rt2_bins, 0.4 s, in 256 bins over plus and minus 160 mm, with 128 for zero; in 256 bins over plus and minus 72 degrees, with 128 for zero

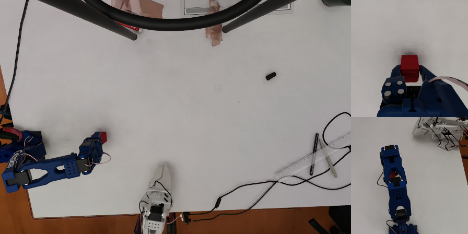R 215 35 37, -6 -1 -100, 1 -100 1, 29. Camera 448 295 758, 0 -26 -97, 100 -1 0

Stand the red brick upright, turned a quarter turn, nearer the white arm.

0 124 121 124 125 145 121 255
